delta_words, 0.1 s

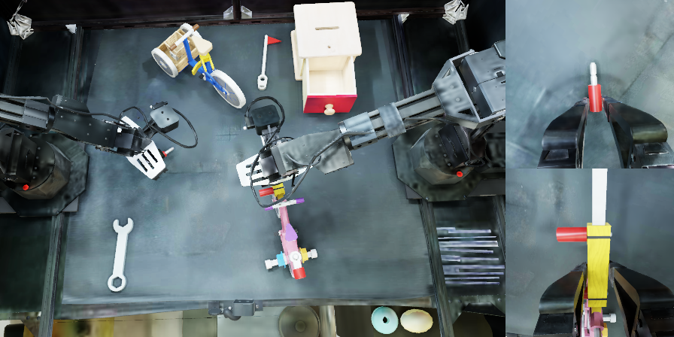R 38 801 246, -4 97 22, 96 -2 27, 21. L -237 885 311, 22 96 16, 63 -2 -77, 13. Camera 914, -1 95 30, 100 1 0

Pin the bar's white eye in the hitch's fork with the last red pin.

R left 18 up 9 near 4 tipaway 3 ccw 6 tipleft 3 close 21 L right 4 up 39 away 14 tipnear 3 cw 2 tipright 4 close 13
